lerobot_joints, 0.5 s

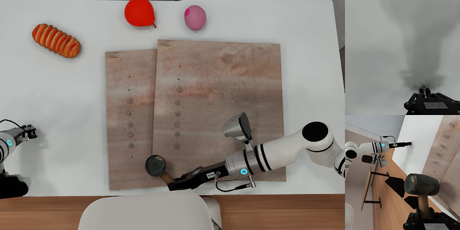R joints 23 88 32 66 -43 60 -51, 151 -42 107, -25 85 -46, 35 -36 -86, 24. L joints 7 -94 112 94 -25 -52 -208, 305 353 12, 42 3 -91, -8 100 0, 10. Camera 144 -11 881, 22 -3 -98, -2 -100 3
{"right_j1.pos": 23.3, "right_j2.pos": 87.8, "right_j3.pos": 32.5, "right_j4.pos": 66.4, "right_j5.pos": -42.6, "right_j6.pos": 59.7, "right_j7.pos": -51.3, "right_grip.pos": 38, "left_j1.pos": 7.3, "left_j2.pos": -94.5, "left_j3.pos": 112.0, "left_j4.pos": 94.3, "left_j5.pos": -24.8, "left_j6.pos": -52.0, "left_j7.pos": -207.9, "left_grip.pos": 15}

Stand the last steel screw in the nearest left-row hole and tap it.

{"right_j1.pos": 20.5, "right_j2.pos": 84.9, "right_j3.pos": 32.2, "right_j4.pos": 67.9, "right_j5.pos": -42.8, "right_j6.pos": 61.1, "right_j7.pos": -52.9, "right_grip.pos": 0, "left_j1.pos": 8.3, "left_j2.pos": -96.0, "left_j3.pos": 111.2, "left_j4.pos": 93.6, "left_j5.pos": -24.1, "left_j6.pos": -51.3, "left_j7.pos": -206.2, "left_grip.pos": 0}
